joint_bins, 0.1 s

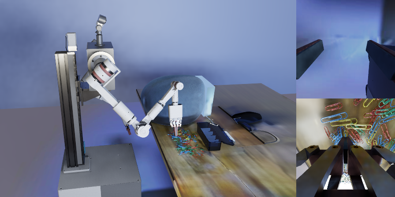R joints 132 -79 -102 -94 9 134 -82, 497 -346 23, 1 -18 -98, 100 0 1, 0. L joints -51 -81 103 -105 8 48 -20, 284 432 -336, 30 0 -95, 1 -100 0, 78. Torso joints 476. Base. Camera 27 -1959 873, 17 92 -34, 98 -18 0

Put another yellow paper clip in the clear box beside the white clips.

130 128 128 128 128 132 128 0 128 128 128 128 128 128 128 255 128 128 128 128
